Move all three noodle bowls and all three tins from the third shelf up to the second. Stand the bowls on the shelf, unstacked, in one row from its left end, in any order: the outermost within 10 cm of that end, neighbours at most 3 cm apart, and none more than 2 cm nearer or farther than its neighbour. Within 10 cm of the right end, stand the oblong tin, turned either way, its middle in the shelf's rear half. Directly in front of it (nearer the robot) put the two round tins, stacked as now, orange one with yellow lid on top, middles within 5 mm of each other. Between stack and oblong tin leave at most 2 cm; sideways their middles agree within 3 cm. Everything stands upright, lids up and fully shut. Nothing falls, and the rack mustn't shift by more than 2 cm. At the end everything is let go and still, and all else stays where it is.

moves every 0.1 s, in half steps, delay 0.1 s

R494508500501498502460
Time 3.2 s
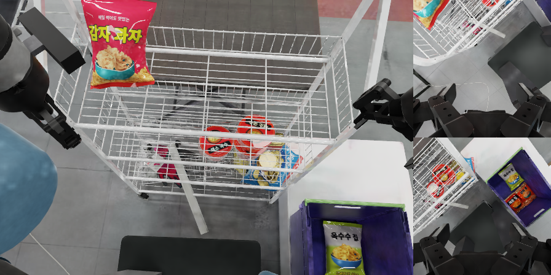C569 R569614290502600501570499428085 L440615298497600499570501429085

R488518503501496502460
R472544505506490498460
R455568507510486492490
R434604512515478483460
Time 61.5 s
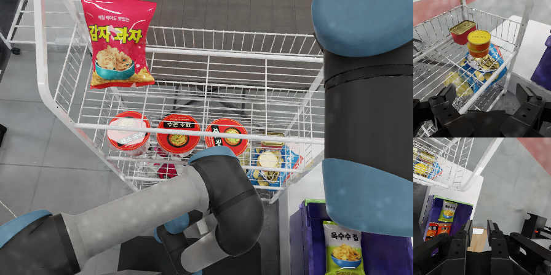C569 R569602301555582515579442523022 L526789309567558546557500418085

L665538632510474487500
L649528623507474491500
L616520595504478494500
L587514571503484497500
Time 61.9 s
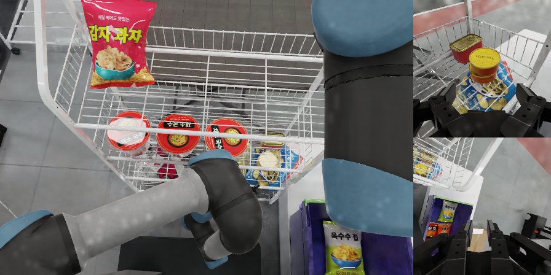C569 R569602301555582515579442523022 L546794325565552556565500424085

L557510544502490499500
L534508525502494499500
L517506510
L508506503
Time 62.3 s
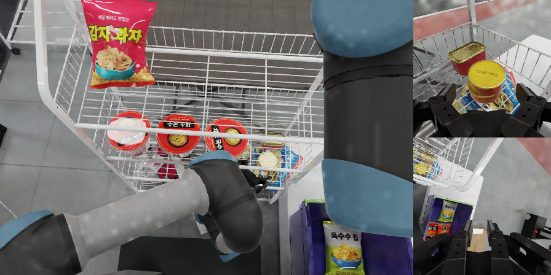C569 R569602301555582515579442523022 L554795332563550560569500428085

L504506499
L501506497
L501504497
hold
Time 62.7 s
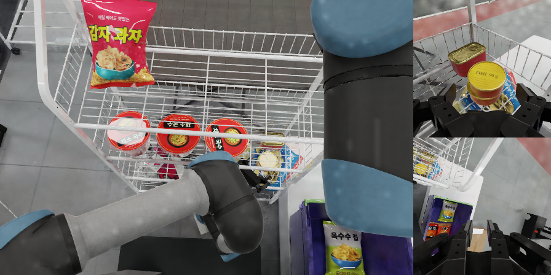C569 R569602301555582515579442523022 L555795332562550560569500428085

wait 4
L504508505
L508516510
L519532520
L530548531
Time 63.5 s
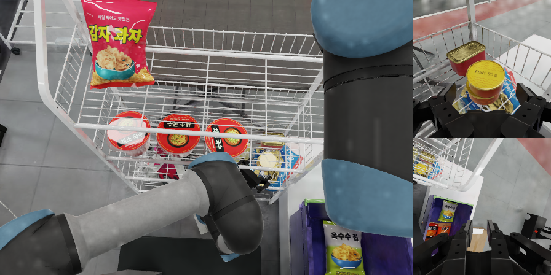C569 R569602301555582515579442523022 L555796332562550560569500428085

L535556540
L540560544
L535552540
L531544535
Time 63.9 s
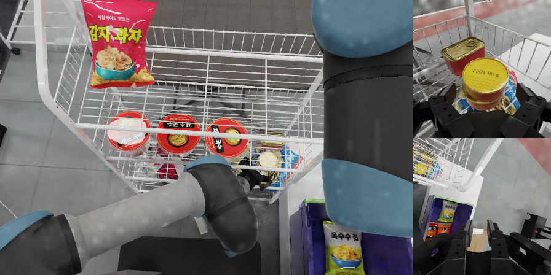C569 R569602301555582515579442523022 L560803336562550560569500428085

L524534527
L518526523
L511518517
L506510510
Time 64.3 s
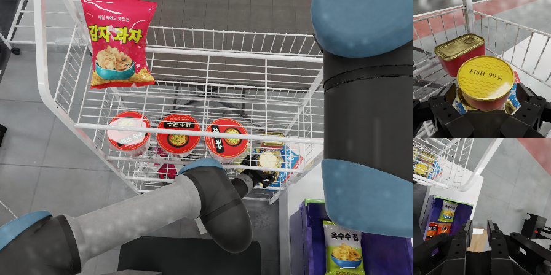C569 R569602301555582515579442523022 L563807339562550560569500428085

L503506507
L500502504
L498502505
L497500503
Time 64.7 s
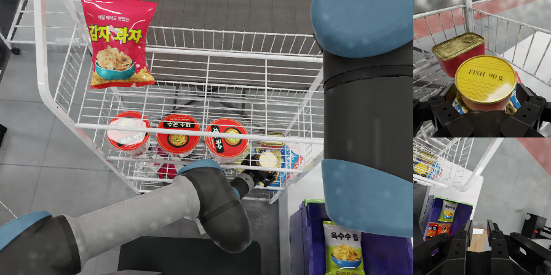C569 R569602301555582515579442523022 L564808340562550560569500428085

L497500503
hold
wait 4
L500498500500500500460
L500498500500500500460
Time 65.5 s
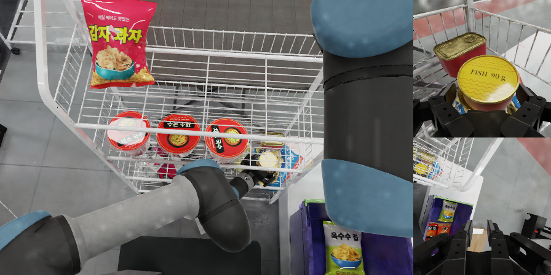C569 R569602301555582515579442523022 L563808340562550560569500428085

L500494500500500500460
L501492502
L505488491500500500460
L510488483500500500460
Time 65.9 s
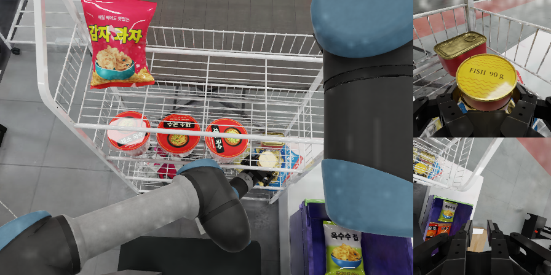C569 R569602301555582515579442523022 L563808340562550560569500428071

L518486458499500498460
L528484437499500498460
L532486425
L533488422
